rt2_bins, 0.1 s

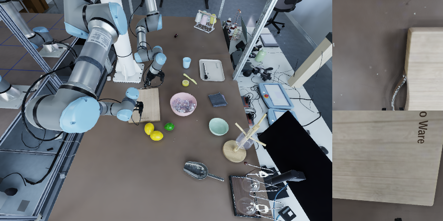R 73 -515 43, -37 8 -93, 11 -99 -13, 0. L 181 -196 43, -47 -6 -88, 13 -99 0, 20. Camera 421 -1127 1002, -4 57 -82, 100 7 0

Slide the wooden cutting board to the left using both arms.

0 128 128 128 128 128 128 255 128 128 128 128 128 129 198
